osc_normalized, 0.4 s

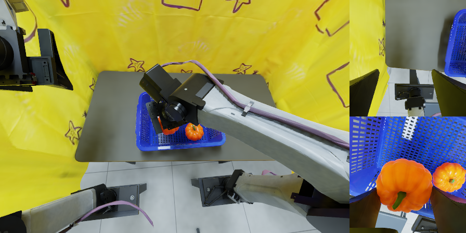R 231 -8 131, 34 16 -93, 30 -95 -5, 75. L 276 275 317, 50 2 -86, 1 -100 -1, 87. Camera 59 7 564, 42 -8 -90, -9 -100 5

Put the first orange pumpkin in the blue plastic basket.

[-0.009, -0.018, -0.289, -0.010, 0.005, -0.003, 0.21, 0.000, 0.000, 0.000, 0.000, 0.000, 0.000, -1.00]
